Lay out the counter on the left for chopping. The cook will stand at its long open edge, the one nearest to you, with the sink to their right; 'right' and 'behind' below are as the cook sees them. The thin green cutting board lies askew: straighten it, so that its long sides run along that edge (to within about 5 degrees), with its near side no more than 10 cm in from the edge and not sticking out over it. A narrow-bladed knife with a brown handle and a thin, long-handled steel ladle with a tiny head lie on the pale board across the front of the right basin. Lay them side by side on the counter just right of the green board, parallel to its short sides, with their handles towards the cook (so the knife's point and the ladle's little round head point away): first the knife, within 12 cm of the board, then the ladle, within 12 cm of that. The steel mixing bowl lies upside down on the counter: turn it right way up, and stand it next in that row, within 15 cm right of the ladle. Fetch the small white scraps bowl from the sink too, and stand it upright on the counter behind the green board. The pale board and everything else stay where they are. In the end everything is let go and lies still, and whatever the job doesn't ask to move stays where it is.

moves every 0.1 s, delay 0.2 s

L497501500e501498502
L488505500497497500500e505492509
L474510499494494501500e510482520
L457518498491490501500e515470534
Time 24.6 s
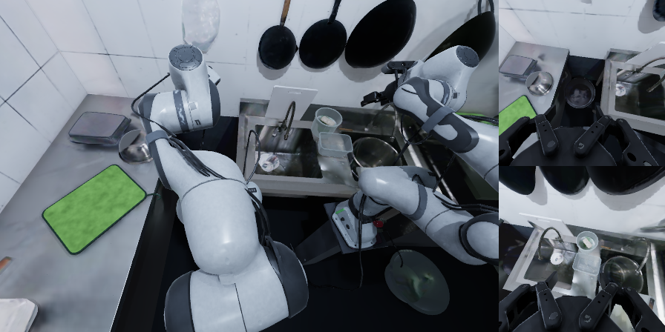C557 R642639431493587549599499516088e650596279 L464641400491589545599502516089e506595256

L439525496487487501500e518459551
L424531493484484501500e515450568
L411537488481483500500e508444583
L403545481478481498500e496442596
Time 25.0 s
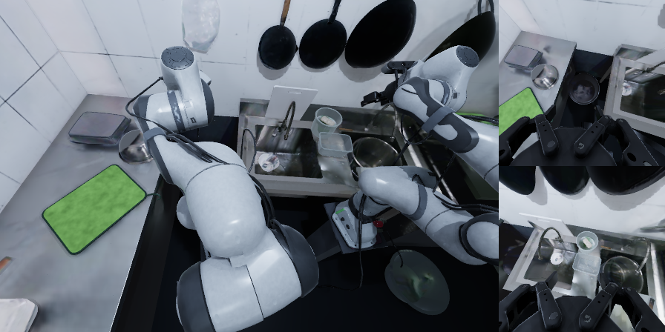C557 R642639431493587549599499516088e650596279 L454647397487592537597503525089e510590263

L398554471477481496500e481444605
L396562461476480494500e464450609
L398570450476480491500e447459608
L404576439477481489500e431470601
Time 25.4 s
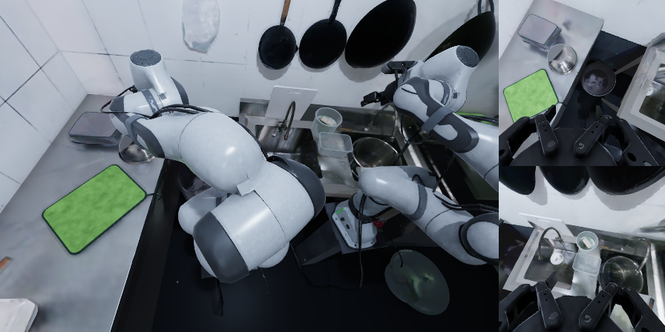C557 R642639431493587549599499516088e650596279 L428661388485597516590507544089e512576284

L413581430479482486500e417482590
L424584424482482485500e407494576
L437585420485483484500e402505559
L450583421487485484500e403514543
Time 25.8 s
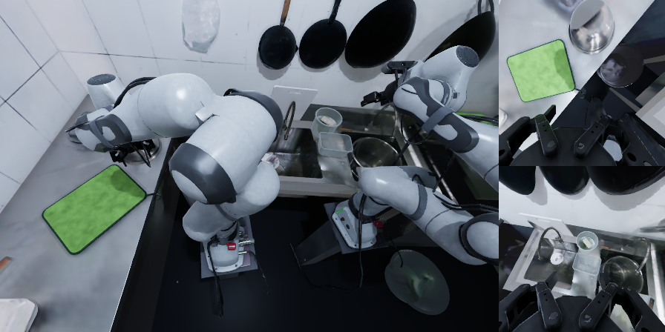C557 R642639431493587549599499516088e650596279 L403683366496600492579508561089e497568310

L462578425490487484500e408520528
L472570431492489486500e417524516
L480560442495491488500e430525506
L486547457497494491500e445522500
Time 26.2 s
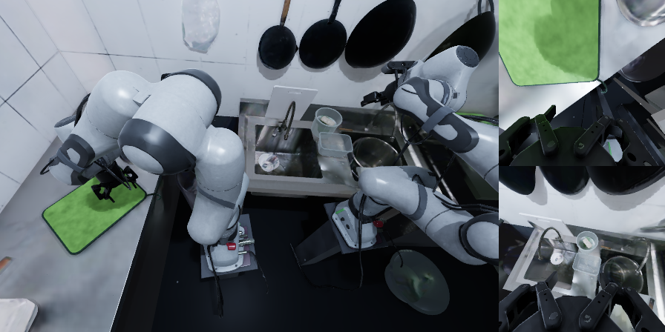C557 R642639431493587549599499516088e650596279 L391707340515597481568504573089e472570322

L489531474498497494500e462517499
L490516490e478510500
L491506499
L492500503
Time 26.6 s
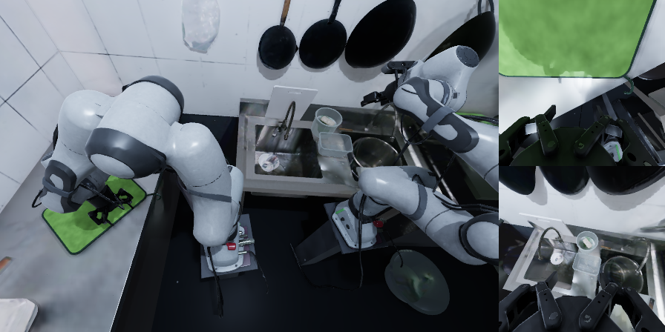C557 R642639431493587549599499516088e650596279 L389721325527594480561499579089e457575323

L493499502
L494499501
L495499500
L495499500
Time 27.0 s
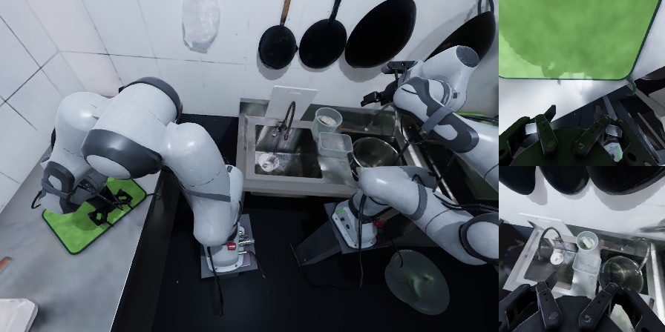C557 R642639431493587549599499516088e650596279 L388722326528594480561499579089e455576323

L495499500
L495499500
L495499500
L496500500
L498500499
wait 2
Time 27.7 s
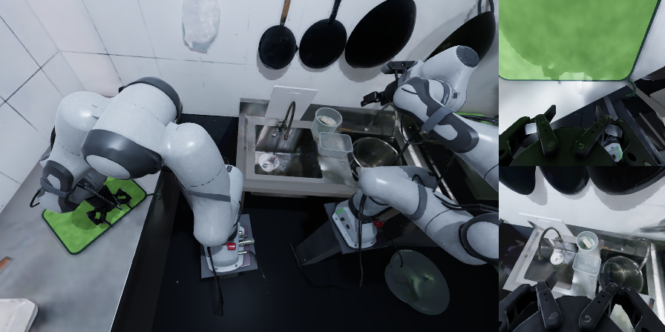C557 R642639431493587549599499516088e650596279 L387722326527594479562500578089e455576323

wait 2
L505511509
L510522518
L511527522
L512530524500498501500
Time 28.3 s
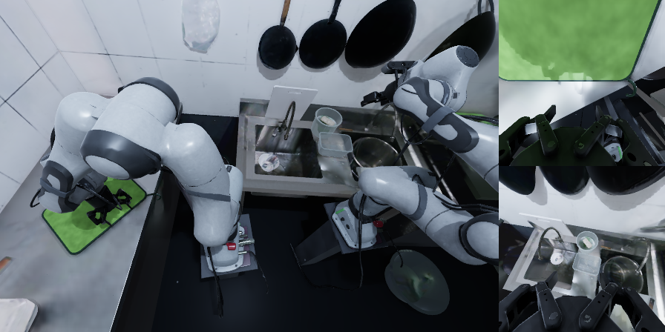C557 R642639431493587549599499516088e650596279 L387723327527594479563500578089e454577323

L511528522
L510524520500497502500
L509519517500497502500
L508515514500498502500
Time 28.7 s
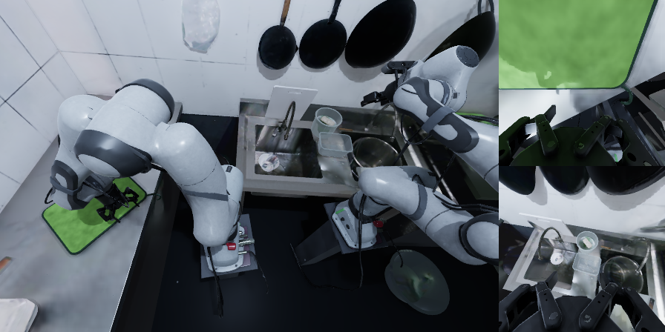C557 R642639431493587549599499516088e650596279 L390730333528594479563499578089e449579325

L507512512
L505511509
L504510506500498502500
L504511505500498502500
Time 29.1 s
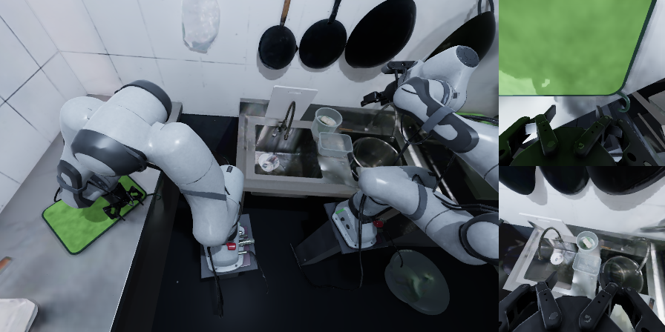C557 R642639431493587549599499516088e650596279 L392735336528593479563499578089e447581327

L503511504500498502500
L503511504500498502500
L502508504
L502505504
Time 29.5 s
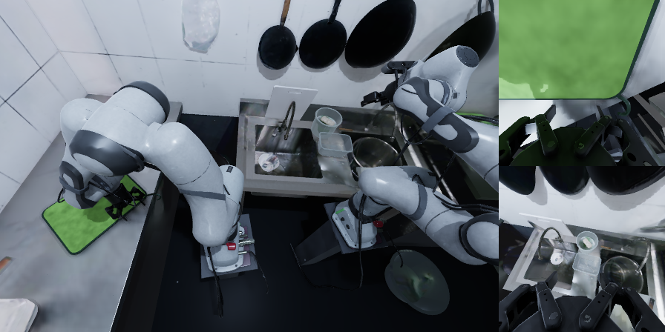C557 R642639431493587549599499516088e650596279 L392738337529594479562498578089e445582327

L501503503499498502500
L501502503499498502500
L501501503
L500501503
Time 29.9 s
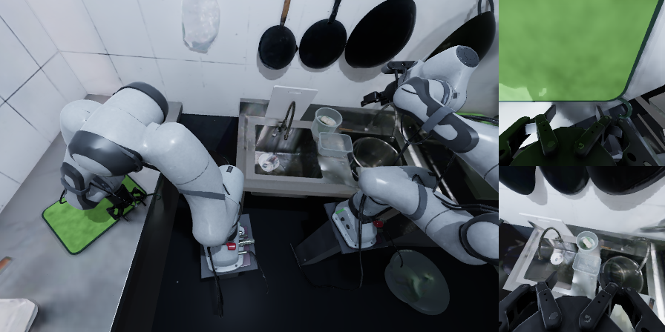C557 R642639431493587549599499516088e650596279 L393739337529593479562498578089e444583328

L500501503
L500501503
L500501503
L500501503
L500501502
hold
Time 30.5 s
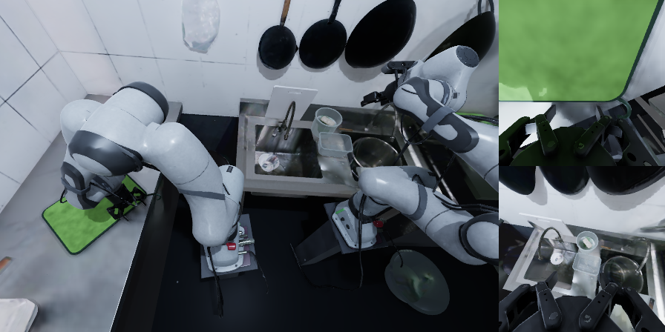C557 R642639431493587549599499516088e650596279 L393739338529594479562499579089e444583328

L501501498
L501501497
L502500497
L498500502
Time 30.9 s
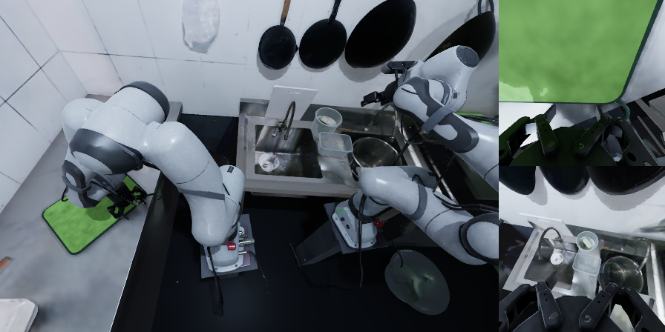C557 R642639431493587549599499516088e650596279 L393739338528594479561500579089e445583329

L494500505
L491499510500499500500
L487499513500498500500
L486500517500496500500
L486500520501495499500
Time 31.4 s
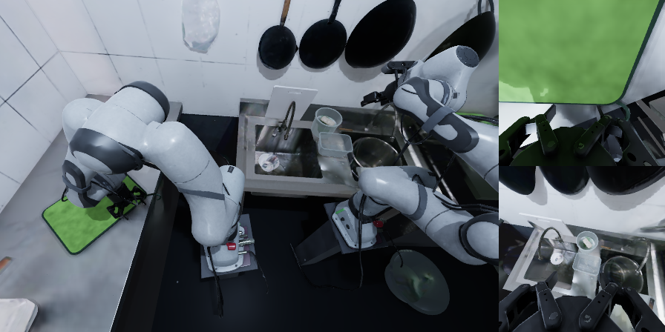C557 R642639431493587549599499516088e650596279 L392739339527594479561501579089e444583329

L486500523501493498500
L485500525501492498500
L484500527501492498500
L484500528501492497500
